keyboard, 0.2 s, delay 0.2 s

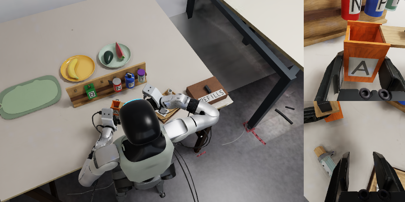R -32 1010 621, -72 63 30, 42 5 90, 31. L -173 1039 611, 17 18 97, 99 0 -17, 42. Camera 1104, 0 84 54, 100 -1 0

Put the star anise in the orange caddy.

R> d38 f21 w17 k1 e10 l1 z5 L> x42
